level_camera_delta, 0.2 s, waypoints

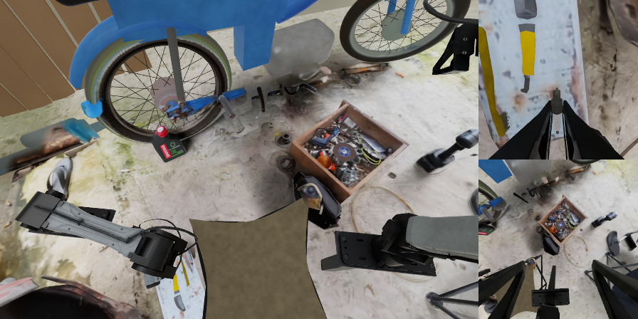R 395 274 328, 7 89 46, 99 -1 -13, 98. L -352 949 58, 8 95 -30, -94 -2 -33, 18. Camera 1032, -4 87 49, 100 4 0

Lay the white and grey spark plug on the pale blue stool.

R500500500500500500501 L504501502502500498482
